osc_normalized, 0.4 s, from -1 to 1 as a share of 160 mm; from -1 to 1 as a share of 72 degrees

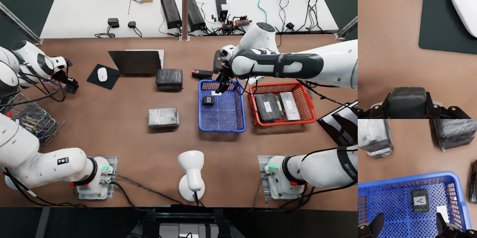R 423 -162 200, -9 29 -95, 98 -17 -14, 82. L 529 756 60, 2 -2 -100, -26 -96 1, 54. Camera -11 34 933, 32 2 -95, 0 -100 -2

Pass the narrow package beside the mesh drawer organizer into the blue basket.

[0.001, 0.003, 0.001, -0.003, -0.005, 0.004, -0.86, -0.002, 0.001, -0.002, 0.000, 0.000, 0.000, 0.68]
